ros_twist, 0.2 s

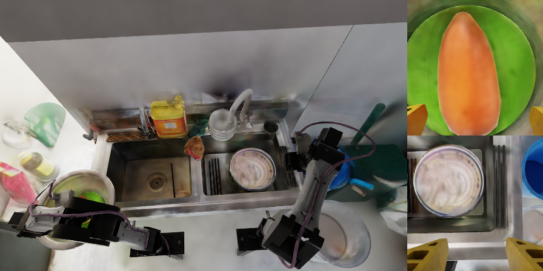R 233 -328 387, 41 1 -91, 1 -100 -1, 49. L 115 510 261, 40 -3 -92, 26 -96 14, 82. Camera -101 11 1140, 53 0 -85, -5 -100 -2

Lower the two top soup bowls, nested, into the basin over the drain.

right_twist: {linear: {x: 0.000, y: 0.000, z: 0.000}, angular: {x: 0.00, y: 0.00, z: 0.00}}
right_gripper: {position: 0.050}
left_twist: {linear: {x: 0.023, y: -0.035, z: 0.213}, angular: {x: 0.22, y: 0.25, z: -0.02}}
left_gripper: {position: 0.084}
